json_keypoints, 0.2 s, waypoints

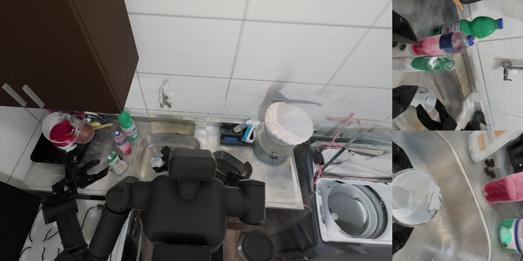R 338 237 130, 17 74 -65, 91 -37 -18, 70. L 227 481 344, 76 -44 -47, -50 -86 0, 66. Camera -188 -29 1452, 52 2 -85, 7 -100 2
{"right": {"points": [317.2, 148.8, 208.7, 296.7, 254.1, 138.5, 379.0, 220.8, 122.4]}, "left": {"points": [135.7, 534.3, 400.1, 205.8, 443.9, 343.9, 249.0, 517.9, 344.0]}}

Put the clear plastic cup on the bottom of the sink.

{"right": {"points": [307.4, 152.8, 182.8, 303.0, 243.2, 100.1, 349.8, 227.9, 95.7]}, "left": {"points": [135.8, 534.3, 400.1, 205.8, 443.8, 343.9, 249.1, 518.0, 344.1]}}
